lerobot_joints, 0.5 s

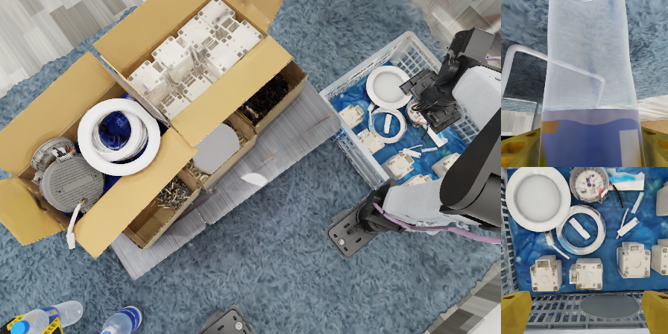R joints -60 89 45 -32 9 33, 123 -495 279, -1 -29 -96, -100 7 -1, 79. L joints 62 142 94 -62 41 -63, 270 507 205, 46 -53 -72, 74 67 -2, 56. Camera 148 -3 996, 15 -11 -98, -61 -79 0
{"right_j1.pos": -59.9, "right_j2.pos": 88.9, "right_j3.pos": 45.2, "right_j4.pos": -32.0, "right_j5.pos": 8.8, "right_j6.pos": 32.6, "right_grip.pos": 83, "left_j1.pos": 62.0, "left_j2.pos": 141.8, "left_j3.pos": 94.1, "left_j4.pos": -61.7, "left_j5.pos": 40.7, "left_j6.pos": -63.3, "left_grip.pos": 59}

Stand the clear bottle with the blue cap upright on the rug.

{"right_j1.pos": -59.9, "right_j2.pos": 88.9, "right_j3.pos": 45.2, "right_j4.pos": -32.0, "right_j5.pos": 8.8, "right_j6.pos": 32.6, "right_grip.pos": 84, "left_j1.pos": 62.7, "left_j2.pos": 150.9, "left_j3.pos": 96.8, "left_j4.pos": -53.7, "left_j5.pos": 45.4, "left_j6.pos": -66.6, "left_grip.pos": 53}
